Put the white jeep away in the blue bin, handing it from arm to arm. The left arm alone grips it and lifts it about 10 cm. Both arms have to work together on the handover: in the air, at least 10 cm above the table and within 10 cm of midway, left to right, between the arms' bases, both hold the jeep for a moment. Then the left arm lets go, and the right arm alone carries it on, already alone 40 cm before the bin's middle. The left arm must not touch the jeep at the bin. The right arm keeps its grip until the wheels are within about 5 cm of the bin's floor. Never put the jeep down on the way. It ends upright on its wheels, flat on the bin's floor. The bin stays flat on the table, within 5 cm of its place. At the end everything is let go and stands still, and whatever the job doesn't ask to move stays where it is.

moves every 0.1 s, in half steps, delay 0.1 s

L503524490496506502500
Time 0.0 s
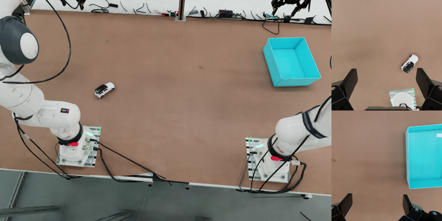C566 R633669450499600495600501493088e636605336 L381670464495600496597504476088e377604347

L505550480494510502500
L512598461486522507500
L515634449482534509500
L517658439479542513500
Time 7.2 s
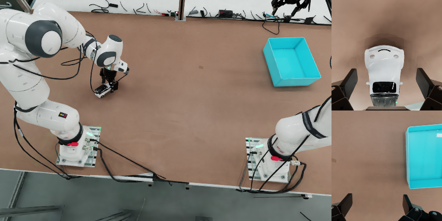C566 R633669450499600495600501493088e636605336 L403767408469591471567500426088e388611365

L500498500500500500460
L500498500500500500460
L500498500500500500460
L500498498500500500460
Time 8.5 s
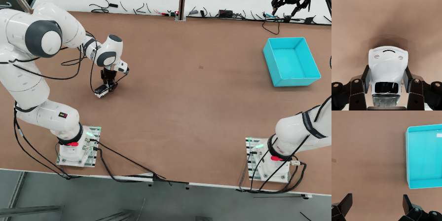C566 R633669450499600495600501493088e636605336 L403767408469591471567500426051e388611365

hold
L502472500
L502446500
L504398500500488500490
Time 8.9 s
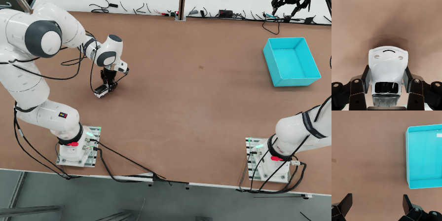C566 R633669450499600495600501493088e636605336 L402766408468590471567500426051e388610363

L510360502502478498490
L532348504502458494490
L553352509504442492490
R476508495500508500500 L581386514504432492490
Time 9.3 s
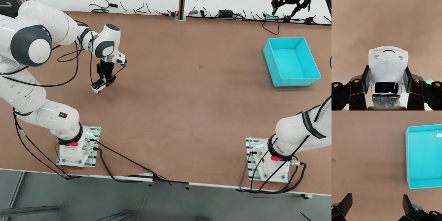C566 R633669450499600495600501493088e636605336 L403749408470590467576502435051e385606352

R451516490498516502500 L601422519502426494490
R403530481496536504500 L617462524498424494490
R362542473496550506500 L626488528496424494490
R338548468494560508500 L630502532494424494490
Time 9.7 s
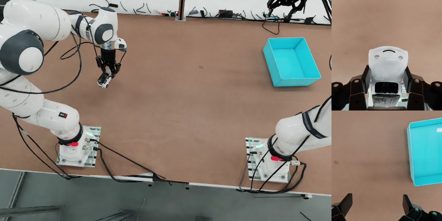C566 R626671449498600494599501483088e635605336 L415734410484591463594503466051e384604345

R334550462495566510500 L632508533494422494490
R342548460495568510500 L632510533494422494490
R352544461495570510500 L632508535496422494490
R358540461495572510500 L632508539498422494490
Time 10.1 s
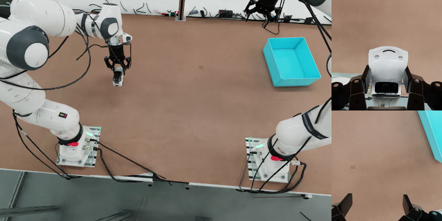C566 R600680445493599492588503452088e632605335 L431733412500591459600502505051e386605350

R360538461495572510500 L630508540500422494490
R360538461495572510500 L630506540500422494490
R360538459495572510500 L630506540500422494490
R360540459495572510500 L630506540498422494490
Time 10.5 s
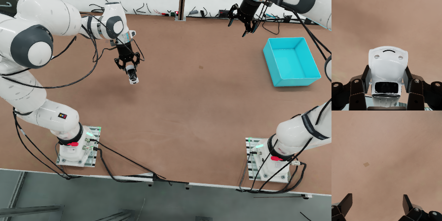C566 R578686441486599493565504424088e630605334 L447733416515591463591502542051e388606353

R358540461495572510500 L630506540498422492490
R356542461493572510500 L630506542498422492490
R350544463493572512500 L630506544500422494490
R346554466493570512500 L632504543500420494490
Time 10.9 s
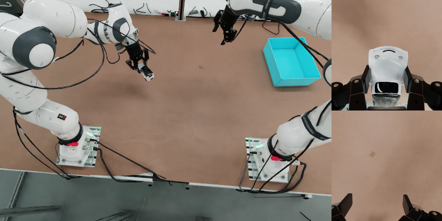C566 R557693436481598497533504406088e626605334 L464733419529592472568501573051e390607354

R344564468491568512500 L638504543498420494490
R365572475491556510500 L644504545498420492490
R385578482492544508500 L647504547498420492490
R420574492496528504500 L643506549498432492490
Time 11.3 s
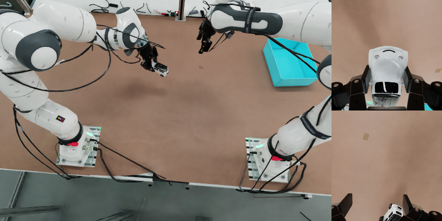C566 R534702431476597501502501400088e622607337 L482732423537592486535500594051e394608355

R446568501498516502500 L637508547498446492490
R470550503500508500500 L618510546498466494490
R484536505 L599512549498480496490
R492516504 L572514548500488498490
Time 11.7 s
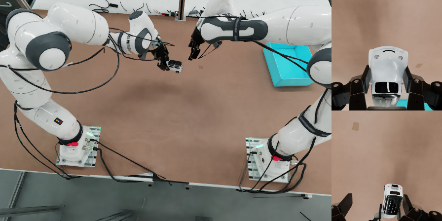C566 R525713430473596500494499400088e618610343 L500730425542591495512500599051e400611358

R496504504 L552516547500492500490
R496498502 L532518538502494500490
R496496502 L522516531
R496496502 L513514525
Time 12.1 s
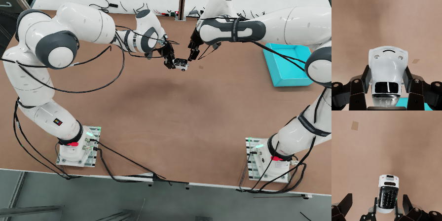C566 R525714430473596500494498400088e618611344 L507731428542591496509501600051e404614362

R496496502 L509512524
R496496500 L509512524
L509514524
L509512520
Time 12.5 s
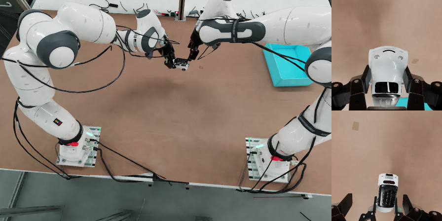C566 R524714430474597501493500400088e618611344 L508731429542591496509500600051e404615362

L509512516
L506508510
L504502504
hold
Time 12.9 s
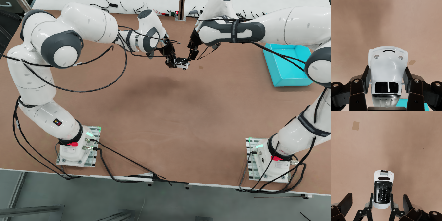C566 R524714430474597502493500400088e618611344 L509733431542591497507500600051e406616364

L498496498
L496496498
L496496496
L496496496
L496496496
L496496496
L496496496
L496496496
R498512496 L496498496
R492526492 L496498496
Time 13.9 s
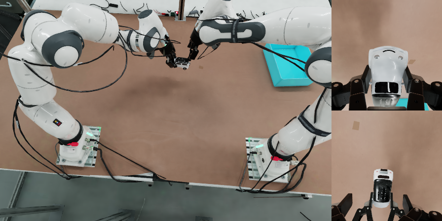C566 R524714430474597502493500400088e617611344 L509733431542591497507500600051e406616364

R484550491 L496500496
R475572489 L494502496
R472588491 L496502496
R470598495 L496502496
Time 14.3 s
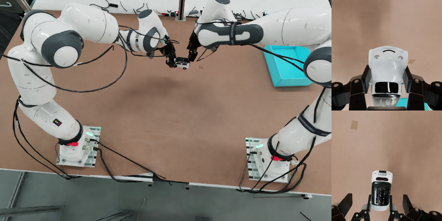C566 R523718429474597502493500400088e616612345 L509732431542591497507500600051e406616364

R474588499
R478576501
R484556503
R488540503
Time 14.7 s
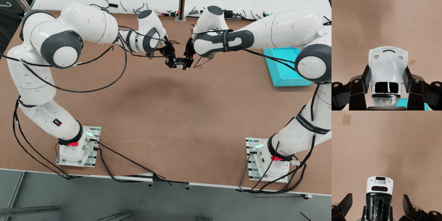C566 R520730429474597502493500400088e614615350 L509733431542591497507500600051e405616363

R492524502
R494516502
R494514502
R494512502
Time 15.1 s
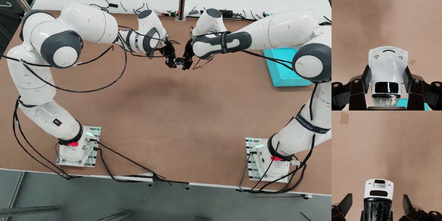C566 R519732429474597501493500400088e613616351 L509732431542591497507500600051e405616363

R494512502
R496512502
R496512504
R498508504
R498504504
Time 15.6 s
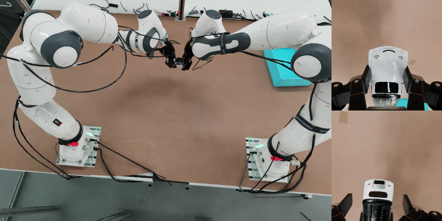C566 R519734429474597502493500400088e612616352 L509732431542591497507500600051e405616363

R498498502
R498496502
R498496502
hold
